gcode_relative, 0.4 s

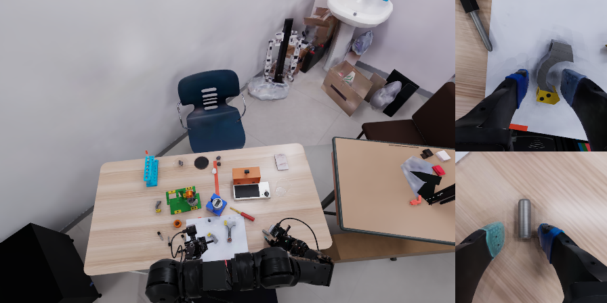R 174 -231 15, 50 50 -71, 71 -71 0, 31. L 166 117 13, 25 4 -97, 19 -98 1, 30. Camera -42 -37 1251, 50 -3 -87, -11 -99 -2

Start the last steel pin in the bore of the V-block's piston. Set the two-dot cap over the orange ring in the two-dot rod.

T1 G91 G1 X0.0 Y0.0 Z0.0 A-0.1 B-0.4 C-0.2 S0.0
T2 G91 G1 X0.0 Y0.0 Z0.0 A0.0 B0.0 C0.0 S0.0
